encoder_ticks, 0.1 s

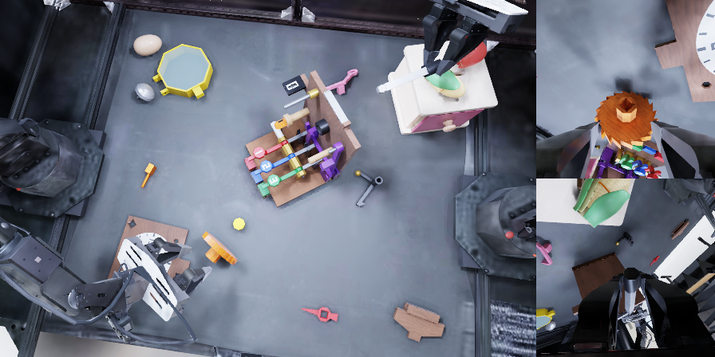R joints -58 7 1 22 109 94, 209 -239 219, -56 5 -83, -72 -52 46, 18. L joints -42 5 36 47 46 45, -148 120 80, 26 -50 -83, 53 79 -31, 49. Camera -128 -18 718, 23 4 -97, 13 -99 -1
1388,2128,2055,2295,3286,3114,18,1572,2100,2452,2581,2577,2556,49

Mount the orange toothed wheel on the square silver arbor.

1429,2213,2023,2299,3302,3171,6,1572,2100,2452,2581,2577,2556,50
